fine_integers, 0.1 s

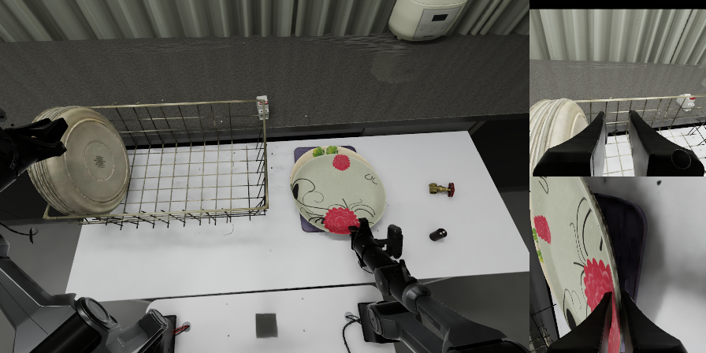R 234 -274 52, 72 5 -69, -69 -6 -72, 7. L 374 403 432, 92 -21 -34, -19 -98 9, 23. Camera 4 5 865, 47 -3 -88, -6 -100 0
23440,-27359,5163,-18050,16682,-7150,679,37373,40287,43169,24241,-1535,16851,2251

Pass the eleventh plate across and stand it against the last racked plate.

23927,-27467,6874,-17660,16485,-7468,24,37258,38396,42522,24863,-2688,17124,2818
